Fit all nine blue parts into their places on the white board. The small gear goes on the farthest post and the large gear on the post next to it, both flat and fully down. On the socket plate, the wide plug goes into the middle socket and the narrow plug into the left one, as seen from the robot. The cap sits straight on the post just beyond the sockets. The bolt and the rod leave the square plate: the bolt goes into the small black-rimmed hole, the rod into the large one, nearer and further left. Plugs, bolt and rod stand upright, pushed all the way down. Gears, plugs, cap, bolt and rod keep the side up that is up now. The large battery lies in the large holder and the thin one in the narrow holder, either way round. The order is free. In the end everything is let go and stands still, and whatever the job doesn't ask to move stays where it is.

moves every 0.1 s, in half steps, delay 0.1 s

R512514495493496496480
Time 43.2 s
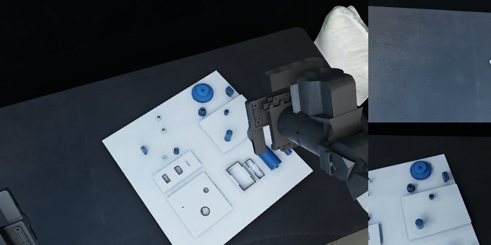C563 R542641317473570566593502536068 L426639270474569567593498537074

R522526489486492492480
R538548480476486485493
R546564477470480484507
R551576477465474481500
R550580475463472480500
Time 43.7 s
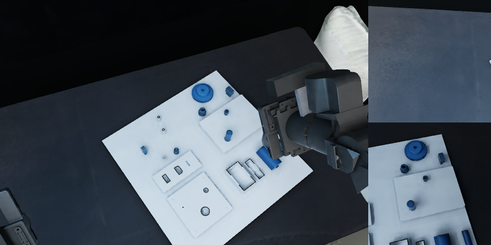C563 R550648313476580555591500541053 L426639270474569567593498537074

R530560482474476486500
R530556482474476486500
R535560478469476486500
R530552482473482487500
R524550490481486492500
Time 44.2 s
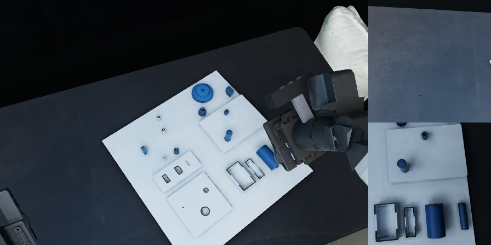C563 R558658308479591535585499552053 L426639270474569567593498537074

R518546492488488496500
R521554486487490495500
R520564479482492495500
R516564475480494496500
R512558477483496498500
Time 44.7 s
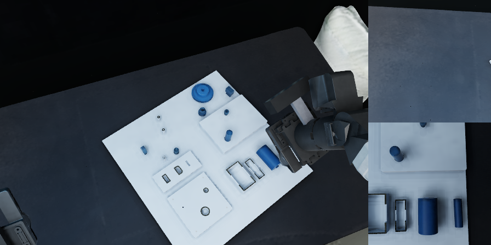C563 R561661309480592534582497557053 L426639270474569567593498537074

R510554478485498499500
R509556475484500500500
R509556475484500500500
R509556475486500501500
R509554475486500501500
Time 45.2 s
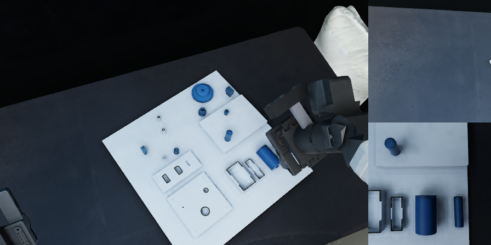C563 R562665309480592534582497557053 L426639270474569567593498537074

R507550474484500500500
R504542475485500499500
R503538477487500500500
R504538475487500500500
R504538475485500499500
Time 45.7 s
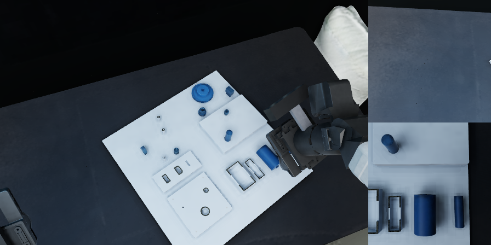C563 R562667309480592534582497557053 L426639270474569567593498537074

R504536475485500499500
R503528481488500501500
R502518488493500501500
R501508494
R501504498
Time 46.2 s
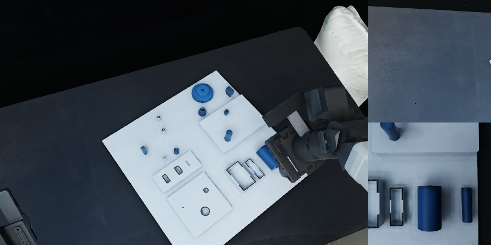C563 R563671306480594528582500558053 L426639270474569567593498537074

hold
hold
hold
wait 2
R492510511
R483520523
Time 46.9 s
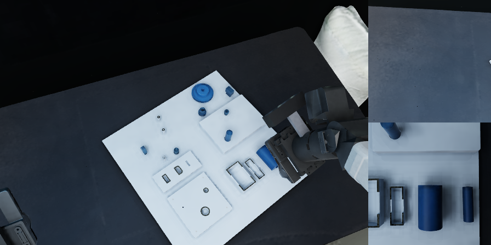C563 R563672307480594528582501558053 L426639270474569567593498537074

R475530530
R471532532
R469528531
R475522530
R479514527
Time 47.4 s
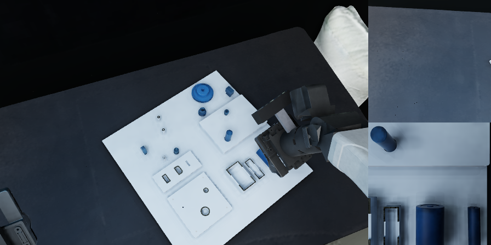C563 R558680312479594526581502558053 L426639270474569567593498537074

R482506529
R484502530
R487494527505502498500
R487492527505502498500
R486490531508502498500
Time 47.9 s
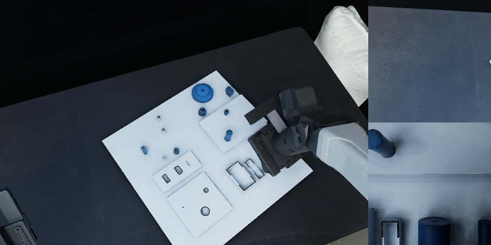C563 R557684313479595523581504558053 L426639270474569567593498537074

R486488534510502499500
R485488535510502499500
R484492539510502499500
R484494539510502499500
R485494537510502499500
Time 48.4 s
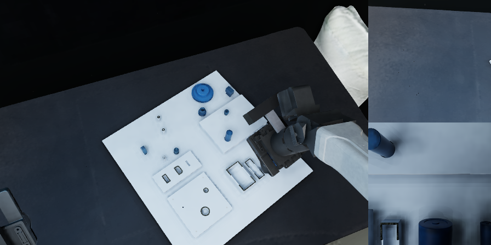C563 R556684313479595523581504558053 L426639270474569567593498537074

R485494535510502499500
R488490526507502499500
R491480525509502500500
R492482523509502500500
R496488516505502498500
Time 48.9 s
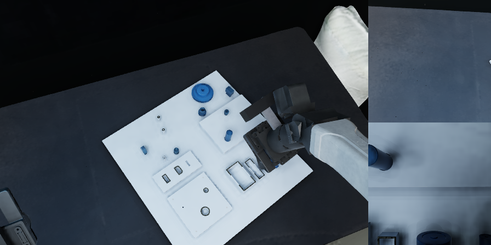C563 R555685317479594526582502558053 L426639270474569567593498537074

R499494506
hold
hold
hold
hold
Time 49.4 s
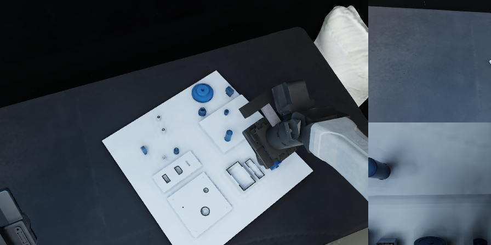C563 R554684318480594528582501557053 L426639270474569567593498537074

R498500499500500500460
R498500499500500500460
R498500499500500500461
R501500498500498500472
R501500498500498500472
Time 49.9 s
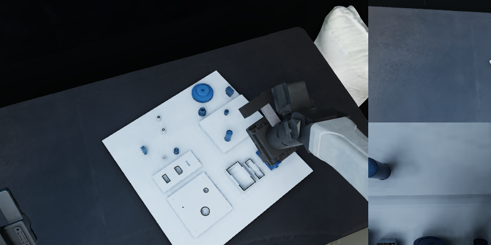C563 R554684318480594528582501557030 L426639270474569567593498537074

R501500498500498500472
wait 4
R501496498
R500492500
R500484500
R501476503
R498468508
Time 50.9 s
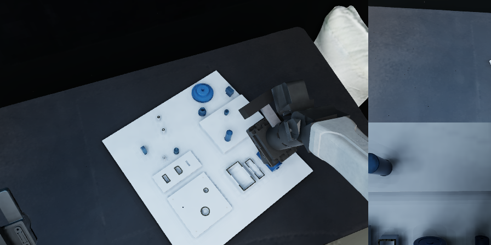C563 R555683317480595525582502558030 L426639270474569567593498537074

R497462514
R497460514
R498458512506502501490
R499458511506502501490
R499458511506500501490
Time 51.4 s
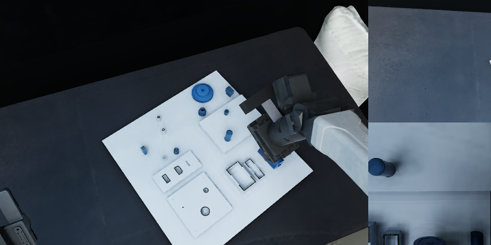C563 R554679317480595524582502558030 L426639270474569567593498537074

R485458499508500502490
R473456487508500502490
R453464470501500498490
R442476460496504495490
R456484472499506497490
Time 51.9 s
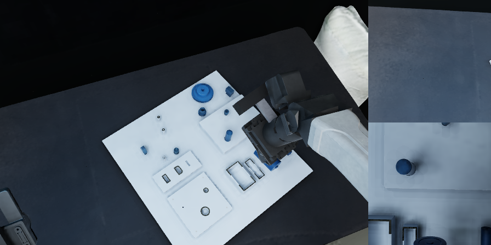C563 R548675312481596521579502561030 L426639270474569567593498537074

R461488475499508497490
R466488475497510496490
R468490471497508494490
R468490478499508497490
R474494488501508498490
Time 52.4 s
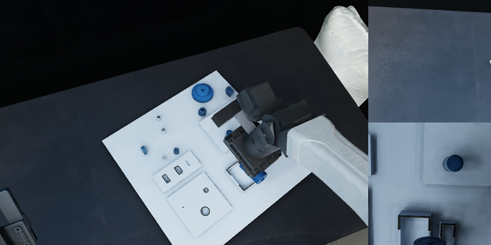C563 R540675306485598516579502561030 L426639270474569567593498537074

R479498493499508497490
R481500492499508497490
R486500497498506499490
R490508501498506499490
R493512505
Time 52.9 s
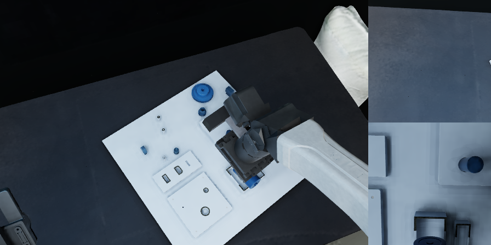C563 R537675304487598516580501560030 L426639270474569567593498537074

R491516509
R491514509
R494510506
R495506504
R496506503
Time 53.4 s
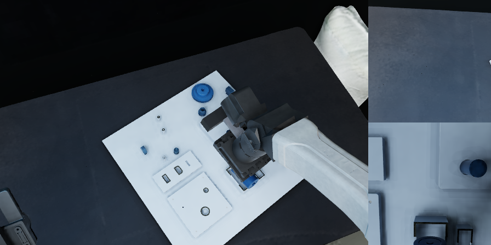C563 R537677305487598516581501559030 L426639270474569567593498537074

R496506503
R496504503
R497504501
hold
hold
hold
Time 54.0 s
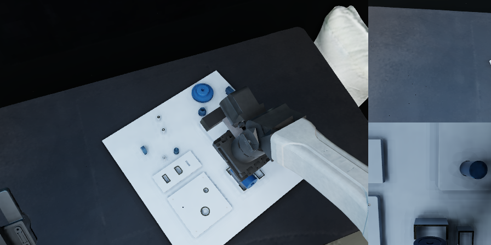C563 R536677305487598516581501558030 L426639270474569567593498537074

hold
R501504503
R502510505
R503514504
R503516499
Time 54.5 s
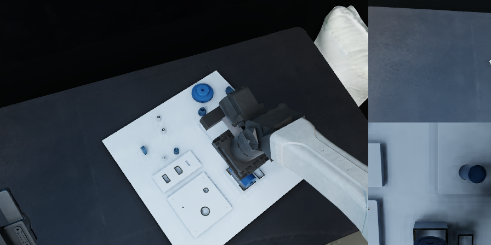C563 R536678306487598517582501558030 L426639270474569567593498537074

R505518496
R506520494
R507520490
R507520490
R506520489
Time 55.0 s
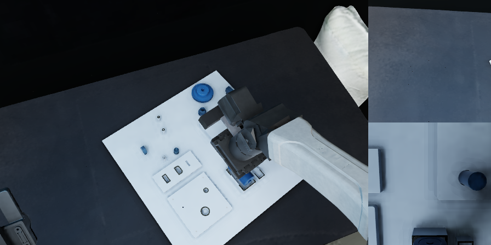C563 R535679307487598518582501558030 L426639270474569567593498537074

R506520489
R506520489
R505522491
R505520491
R502518492498498499490
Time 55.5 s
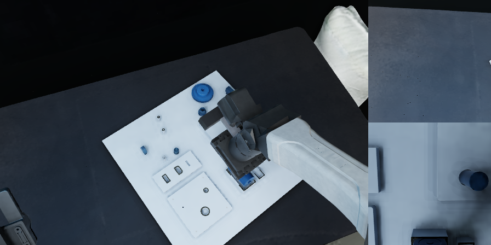C563 R535680307487598517582501558030 L426639270474569567593498537074

R501518494
R500516496499498502490
R499514497
R499512497
R498512499501498503490
R497512501
R498512499506500506490
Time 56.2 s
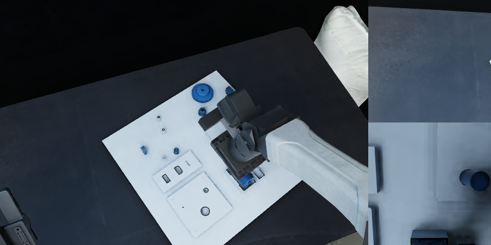C563 R535681307487598518582500558030 L426639270474569567593498537074

R500510500510500507490
R500506500510500510490
R499494502514500512490
R502494501514500512490
R502494501516498513490
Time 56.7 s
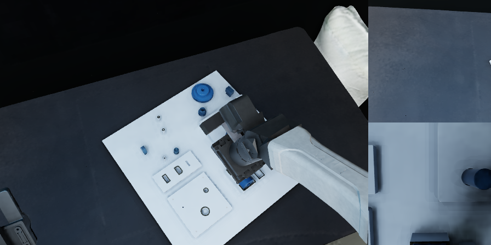C563 R535683307484596523582500558030 L426639270474569567593498537074

R500494500510498510490
R500494500507498508490
R500494500505498507490
R500494500503498506490
R500494500503498506490
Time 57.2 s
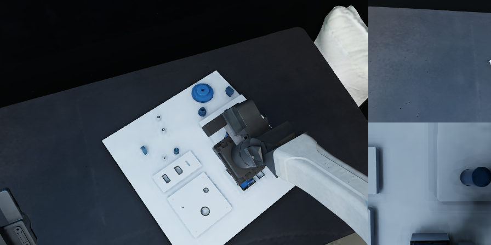C563 R535683307482595526582499558030 L426639270474569567593498537074

R500494500503498506490
R500494500503498506490
R500496500
R500496500
R500496500
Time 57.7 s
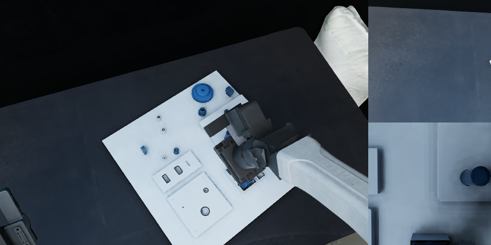C563 R535683307480594527581501558030 L426639270474569567593498537074

R500496500
R500496500
hold
hold
hold
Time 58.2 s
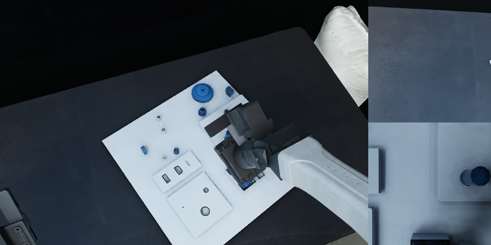C563 R535683307479594527581501558030 L426639270474569567593498537074

R500498500501500498516
R500498500501500498516
R500498500500500500515
R502502496
R503506495
R503506495
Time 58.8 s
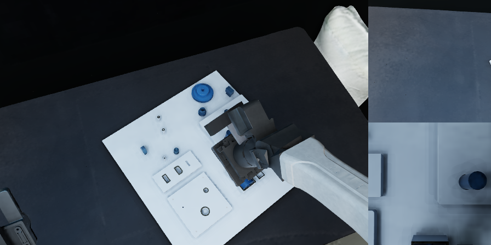C563 R535682307478593529581501559043 L426639270474569567593498537074

R502506496
R502506496
R501506498
R500506500
R500506500
R500506500
R500504500
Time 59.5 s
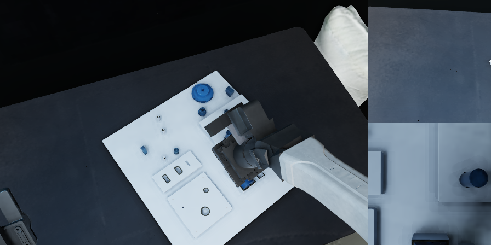C563 R535682307479594528581501559043 L426639270474569567593498537074

hold
hold
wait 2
R502480501
R504460497
R516438504
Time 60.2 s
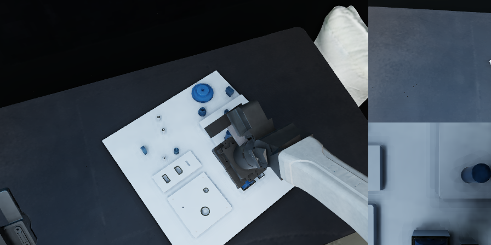C563 R536682305481595524581502559043 L426639270474569567593498537074

R527418513508500502500
R552430526512500504500
R568450534515498506500
R575474529511494506500
R577484521507492504500
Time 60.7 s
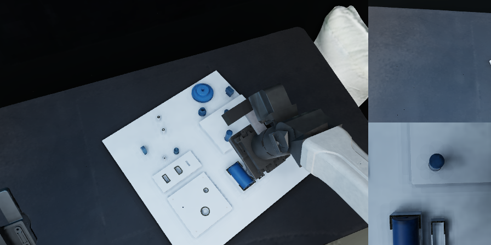C563 R548673309482595526583501555043 L426639270474569567593498537074

R577486517505488503500
R576486516505488503500
R567488516507488504489
R556490519507488504489
R546492516507490504500
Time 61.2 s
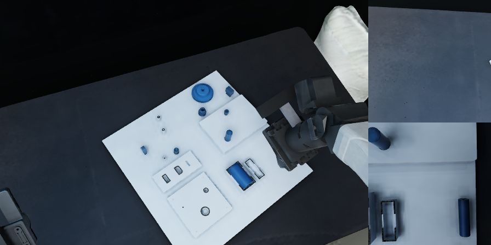C563 R564674312482595525583501556029 L426639270474569567593498537074

R535492515505490503500
R529496513505492503500
R517496511504492502500
R513498509504494502500
R512500511503496504500
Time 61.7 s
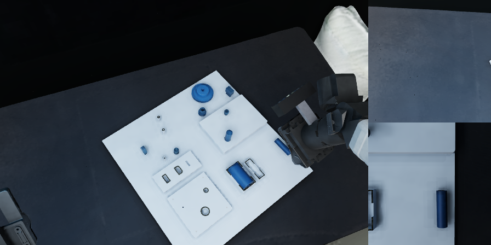C563 R570674313481595526581501559032 L426639270474569567593498537074

R515500510
R517502511
R515500510
R514498512505498503500
R508496511505498503500
